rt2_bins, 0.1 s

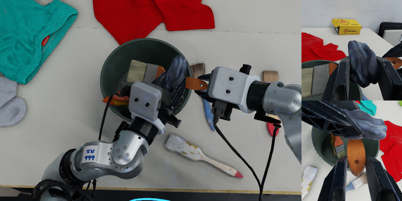R 320 -78 230, 33 74 -59, 94 -19 29, 21. L 327 -27 236, 89 -45 -11, -42 -88 23, 30. Camera 92 17 842, 30 0 -95, 5 -100 2

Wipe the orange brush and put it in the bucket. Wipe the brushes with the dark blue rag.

0 128 128 128 130 128 128 255 129 130 128 128 128 128 255
